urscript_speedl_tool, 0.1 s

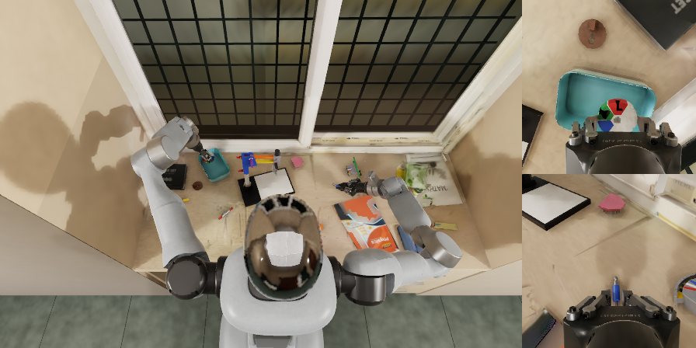R 360 1299 684, -57 70 42, 59 0 81, 16. L -286 1217 811, 19 96 18, -67 -1 74, 60. Camera 1309, -2 86 50, 100 2 0

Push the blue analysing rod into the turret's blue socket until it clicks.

speedl(in_tool([0.000, 0.000, 0.000, 0.00, 0.00, 0.00]), a=5) # right
rq_move(255) # right
speedl(in_tool([0.000, 0.000, 0.000, 0.00, 0.00, 0.00]), a=5) # left
rq_move(209) # left
